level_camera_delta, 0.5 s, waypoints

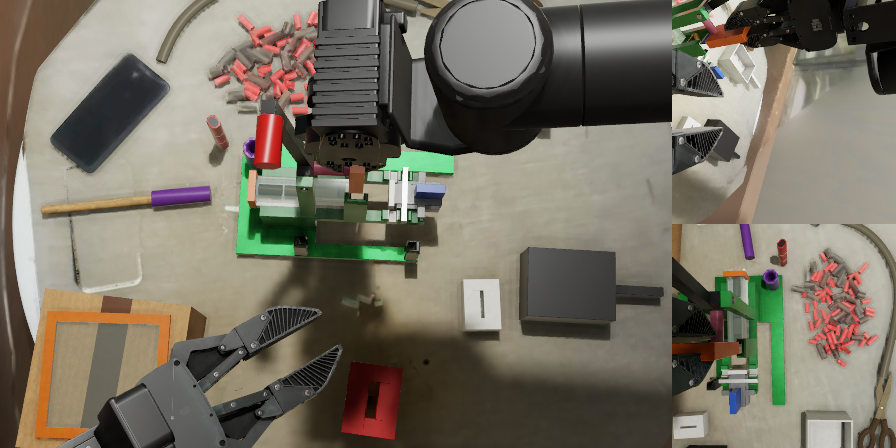R 20 788 229, 0 100 5, 100 0 -4, 14. L -16 725 56, 80 34 49, 52 0 -85, 30. Camera 1005, 0 98 21, 100 0 0

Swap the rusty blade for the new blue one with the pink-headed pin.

R501509499500500500486 L500500500500500500501
